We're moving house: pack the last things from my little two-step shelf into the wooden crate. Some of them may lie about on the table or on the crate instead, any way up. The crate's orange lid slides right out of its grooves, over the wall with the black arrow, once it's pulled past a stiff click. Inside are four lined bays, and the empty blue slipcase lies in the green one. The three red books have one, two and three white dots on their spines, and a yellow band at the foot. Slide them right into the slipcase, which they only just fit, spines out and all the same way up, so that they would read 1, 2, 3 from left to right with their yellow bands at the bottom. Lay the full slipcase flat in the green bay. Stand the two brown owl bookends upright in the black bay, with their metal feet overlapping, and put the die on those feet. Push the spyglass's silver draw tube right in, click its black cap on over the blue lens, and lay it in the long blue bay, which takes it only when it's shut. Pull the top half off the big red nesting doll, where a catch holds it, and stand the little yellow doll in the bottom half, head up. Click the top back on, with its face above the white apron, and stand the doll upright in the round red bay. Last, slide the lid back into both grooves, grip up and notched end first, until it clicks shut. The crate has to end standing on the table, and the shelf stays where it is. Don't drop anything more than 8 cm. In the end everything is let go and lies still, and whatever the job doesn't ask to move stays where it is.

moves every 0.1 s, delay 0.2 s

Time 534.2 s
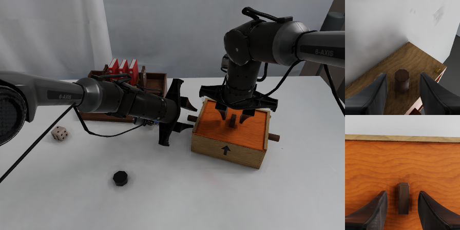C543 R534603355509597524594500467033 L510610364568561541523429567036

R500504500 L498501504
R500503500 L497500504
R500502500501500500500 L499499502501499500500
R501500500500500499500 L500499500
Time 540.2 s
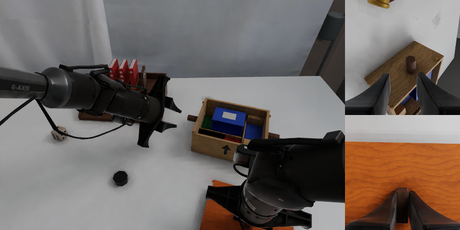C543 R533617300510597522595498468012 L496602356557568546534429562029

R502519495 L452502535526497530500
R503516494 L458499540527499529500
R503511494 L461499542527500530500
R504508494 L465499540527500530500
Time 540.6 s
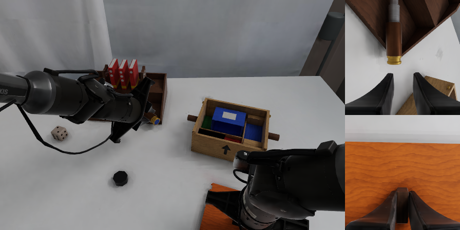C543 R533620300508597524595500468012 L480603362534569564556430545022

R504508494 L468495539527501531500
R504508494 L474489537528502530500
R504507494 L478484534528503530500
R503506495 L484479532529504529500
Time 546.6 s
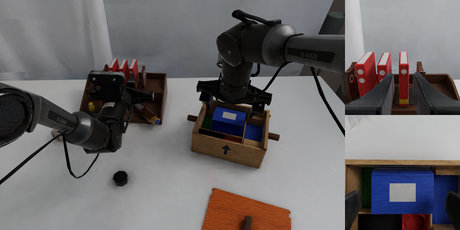C543 R533602362512594532594499467094 L467592387509499600600500491022

R503528508 L497513523
R503530506 L497511522
R503529504 L497509520
R503521502 L497506513
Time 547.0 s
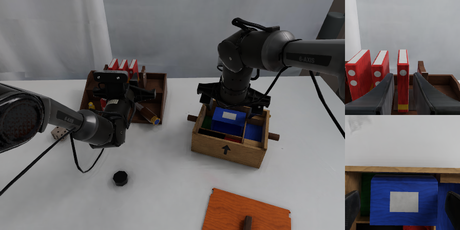C543 R534606365511593535595500468094 L467594393509500600600500491022

R502515501 L497504507
R501511500 L497502503
R501509500 L497502502
R501508499498500500500 L499500501501500501500
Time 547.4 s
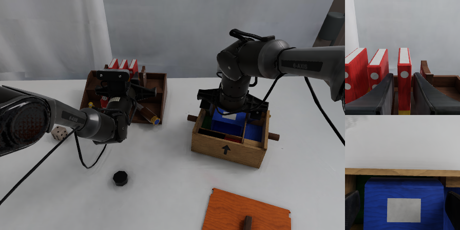C543 R534610365511593535595500468094 L467596397509501600600500491022

R500508498 L501498500502500500500
R500506499498500500460 L502497500502500499478
R500505499499500500460 L501496500502500499478
R500504499499500500460 L500496500502499499486
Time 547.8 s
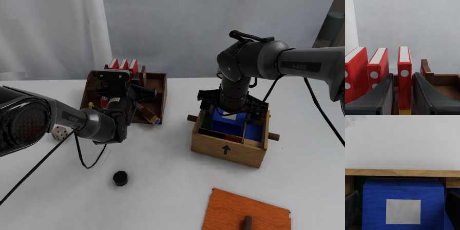C543 R534611365512593534595500468087 L467597397509501600600501491018

R500504499499500500460 L499496500502499500486
R500504499499500500460 L499496500502499500486
R500504499 L499496500
R500504499 L499496500
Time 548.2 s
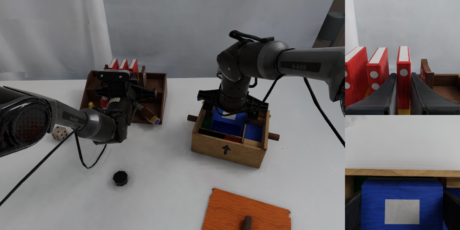C543 R534611365512593534595500468080 L467597397509501600600501491014

R500504499 L500496500
R500503499 L500497500
R500503499 L500498500
R500503499
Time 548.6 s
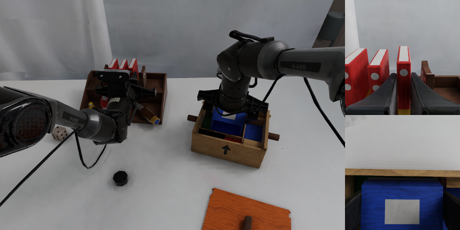C543 R534611365512593534595500468080 L467596397509500600600501491014

R500503499
R500503499
R500503499
R500502499
R500502499
R500502499
R500502499
R500502500
R500502500
hold
R499492498 L501492499
R497483495499500500490 L501485499
R496471494 L501480499
R495460494499500502490 L500479499499501499490
R491443493500500508490 L501484499
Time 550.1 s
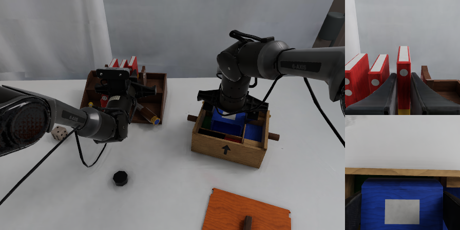C543 R534610365511594533595500468080 L467593397509498600600501492014

R485429492502499515490 L501488498
R474420489502498525490 L501491498
R466418489502498532490 L501492497498500500490
R457436500502497535490 L501491497499500499490
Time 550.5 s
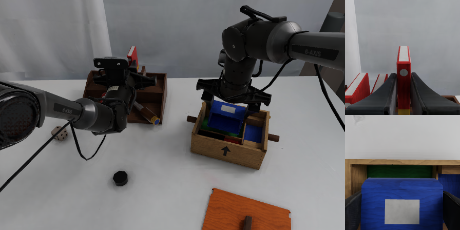C543 R531600361502596528594507467081 L468586397509497600600500491014

R450453509502496536490 L501490497
R452478519503496531490 L501482496500499497490
R456496526503496526490 L502475495500499496490
R465504529504498520490 L507466483498499493490
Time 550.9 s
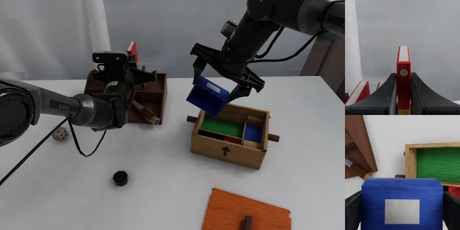C543 R517585361467591526585541467081 L468582397508496600600498492014

R470504528505499517490 L511460471496500491490
R474501527506499515490 L515468452491503489490
R474498528507499515490 L518479440487505489490
R475497527507499514490 L515492431484507489490
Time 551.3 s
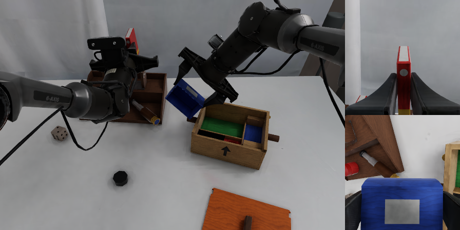C543 R506594368447582522574558466081 L470570391506496600599490493014

R476497526506499514490 L512500428482508489490
R484490519506499509490 L506507426482508489490
R491482512506500505490 L503510425482508489490
R496477507506500502490 L510527440480506484490
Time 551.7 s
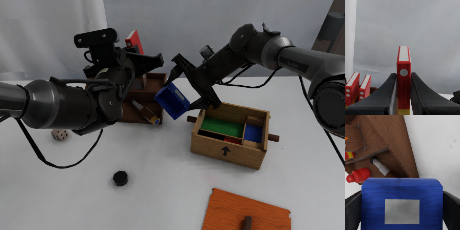C543 R498601375436573523565568466081 L475563369513509599597477489014

R498474507507500502490 L518542455478503479490
R498475506506500502490 L527554475477500476490
R498475506506500502490 L530559486477498475490
R498478505506500501490 L527556496480496479490
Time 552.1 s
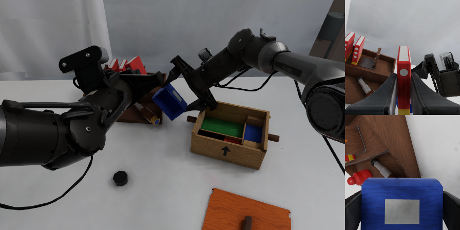C543 R497602376434572523564569466081 L479569350521524595590458491014

R499483503504500501490 L524550502482496483490
R499490502 L516535511489498490490
R499497500 L509523518494499495490
L504514515497500498490
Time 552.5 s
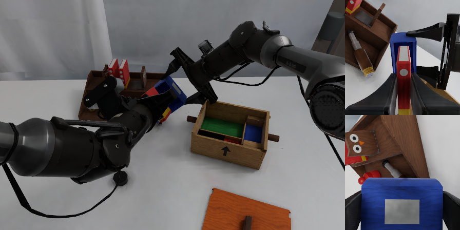C543 R497596378433570527563572469081 L487587349523538589577437507014

R500502498 L501508509
L500506503
L501506500
L501506500
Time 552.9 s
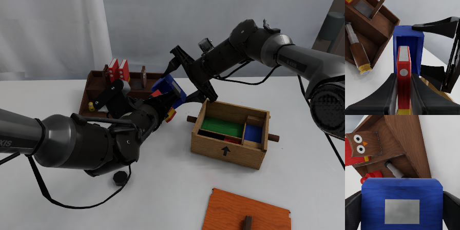C543 R497596378433570527563572470081 L489588353523539589575435509014

R500502499 L500506500
R500502499 L500505500
L500504500
L500502500
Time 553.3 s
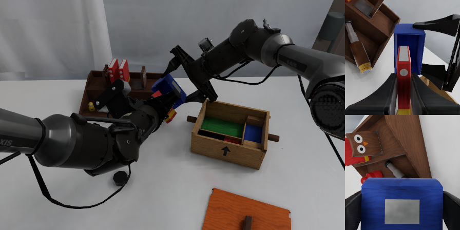C543 R497596378433570527563572470081 L489589353524540589576435509014

hold
hold
hold
hold
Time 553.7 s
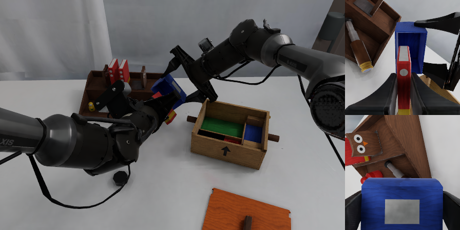C543 R497596378433570527563572470081 L489590353524540588576436509014

L499500503
L499500506500501501490
L499500507
L499499507
L499499507
L499499507500501501490
L499499508
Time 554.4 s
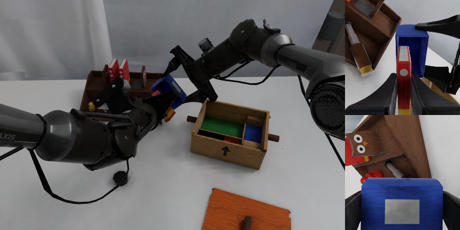C543 R497596378433570527563572470081 L488590355525541588576436508014

L499499508
L500499508
L500499508
L499499508501500501490
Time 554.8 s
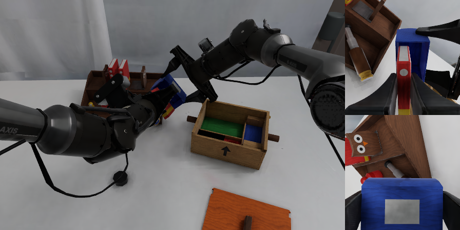C543 R497596378433570527563572470081 L487590358525541588576436508014

L499498508
L501499507505497500490
L503498507509493500490
L503499506511492500490
